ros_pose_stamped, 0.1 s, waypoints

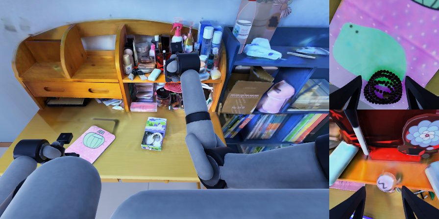R 665 17 258, 76 10 -64, 13 -99 0, 47. L 359 439 28, 28 6 -96, 6 -100 -5, 57. Base. Camera 63 62 655, 70 0 -71, 0 -100 0
right_pose: {position: {x: 0.6654, y: 0.0173, z: 0.2580}, orientation: {x: -0.904, y: -0.059, z: -0.422, w: 0.025}}
right_gripper: {position: 0.0466}
left_pose: {position: {x: 0.3590, y: 0.4386, z: 0.0281}, orientation: {x: -0.989, y: -0.025, z: -0.140, w: 0.026}}
left_gripper: {position: 0.0570}
base: {forward: 0.0000, left: 0.0000, turn_left: 0.000}

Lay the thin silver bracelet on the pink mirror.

right_pose: {position: {x: 0.6651, y: 0.0167, z: 0.2573}, orientation: {x: -0.905, y: -0.061, z: -0.420, w: 0.023}}
right_gripper: {position: 0.0476}
left_pose: {position: {x: 0.3597, y: 0.4340, z: 0.0593}, orientation: {x: -0.989, y: -0.024, z: -0.143, w: 0.025}}
left_gripper: {position: 0.0519}
base: {forward: -0.0004, left: 0.0001, turn_left: -0.001}
